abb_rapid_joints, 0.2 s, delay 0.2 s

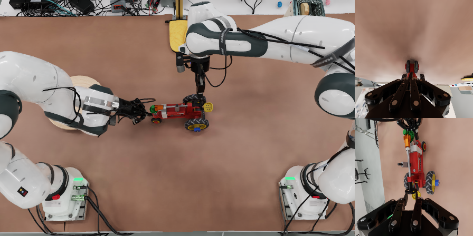R joints 30 29 16 -92 11 97 -49, 352 -73 196, -49 -4 -87, 87 4 -49, 27. L joints -38 10 -2 -150 -114 144 -24, 305 159 74, 4 -74 -67, 100 5 0, 0. Camera -84 15 1045, 36 1 -93, -1 -100 -1
T_ROB_R: MoveAbsJ [30.0,28.6,16.1,-92.3,10.9,97.2,-49.4], vmax, fine, tool0;
T_ROB_R: g_MoveTo 27.3;
T_ROB_L: MoveAbsJ [-37.9,9.7,-2.4,-150.5,-114.2,144.0,-23.9], vmax, fine, tool0;
T_ROB_L: g_MoveTo 0.4;

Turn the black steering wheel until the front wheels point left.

T_ROB_R: MoveAbsJ [27.9,49.8,17.8,-66.1,16.9,76.0,-50.3], vmax, fine, tool0;
T_ROB_R: g_MoveTo 27.6;
